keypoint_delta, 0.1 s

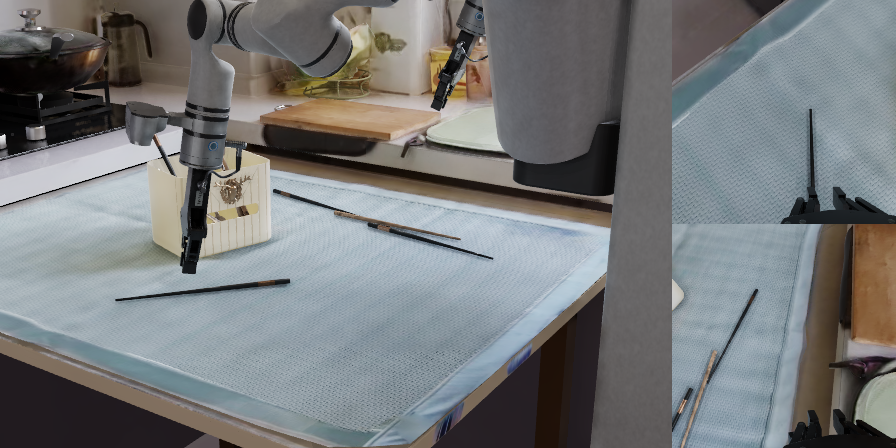R 183 339 1686, -35 93 13, 37 1 93, 19. L -205 465 1222, -17 99 -4, -25 -1 97, 20. Camera 511, 0 32 95, 100 1 0

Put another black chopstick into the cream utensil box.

R500500500498500495501500504 L502507499500500500500500500
